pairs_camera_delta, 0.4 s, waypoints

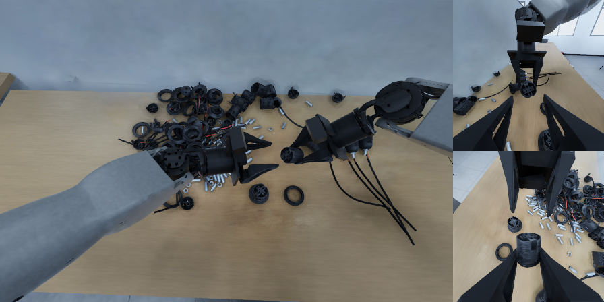R 168 8 492, -67 44 60, -25 -89 37, 36. L 97 10 463, 98 -10 16, 16 90 -41, 54. Base. Head 0 62. Camera 573, -1 -42 -91

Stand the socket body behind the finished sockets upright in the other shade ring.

R: position x=-5 y=+6 z=-6 rotation rx=-2.1 ry=+0.2 rz=+4.9 grip=-12 | L: position x=-1 y=+0 z=+0 rotation rx=-0.2 ry=+0.5 rz=-0.3 | base forward=+0 left=+0 turn_left=+0.0 | head pan=+0.0 tilt=+0.1
